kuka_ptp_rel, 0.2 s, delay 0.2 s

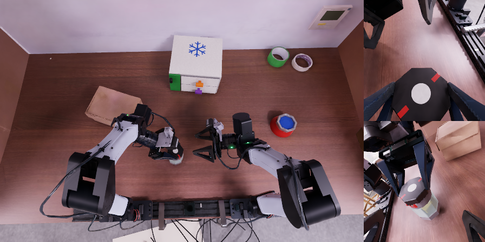R joints 13 88 28 14 -70 -11, 232 -28 121, 1 97 -25, 84 -14 -53, 93. L joints -14 95 54 -54 55 88, 211 57 108, -25 -79 -57, -97 22 12, 58. Camera 29 34 894, 36 -1 -93, -2 -100 0

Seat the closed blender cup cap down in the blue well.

R: PTP_REL {A1 -0.01, A2 -3.82, A3 0.12, A4 -2.13, A5 3.88, A6 8.27}
R: GRIP(93.8)
L: PTP_REL {A1 1.13, A2 -0.34, A3 -0.02, A4 1.41, A5 3.53, A6 -8.37}
L: GRIP(39.6)
